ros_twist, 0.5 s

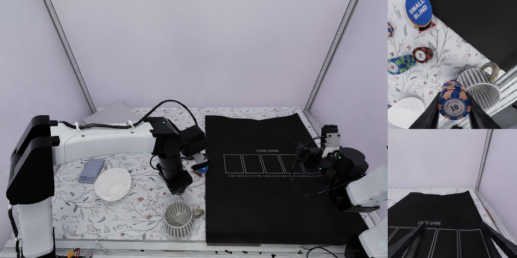R 378 -397 129, 99 7 -14, 6 -100 -2, 95. L 209 69 108, 8 -5 -100, -82 -58 -4, 41. Camera -153 1 680, 74 3 -67, 2 -100 -2

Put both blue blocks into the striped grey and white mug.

right_twist: {linear: {x: 0.000, y: 0.000, z: 0.000}, angular: {x: 0.00, y: 0.00, z: 0.00}}
right_gripper: {position: 0.095}
left_twist: {linear: {x: -0.062, y: -0.002, z: -0.003}, angular: {x: 0.01, y: 0.03, z: -0.21}}
left_gripper: {position: 0.028}
